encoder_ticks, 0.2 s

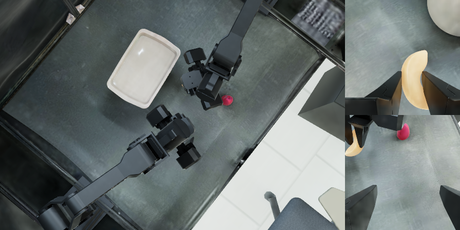R joints -11 89 70 -37 -1 1, 101 -83 172, 13 55 -82, 96 -26 -2, 65. L joints 8 109 78 -41 16 40, 35 50 83, -22 -35 -91, -86 52 0, 17. Camera 133 -168 1410, -7 8 -99, 78 63 0
1922,3057,2849,1622,2040,2057,65,2143,3285,2936,1580,2232,2500,17

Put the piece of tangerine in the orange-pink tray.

1922,3057,2849,1622,2040,2057,66,2118,3272,3068,1422,2248,2560,2
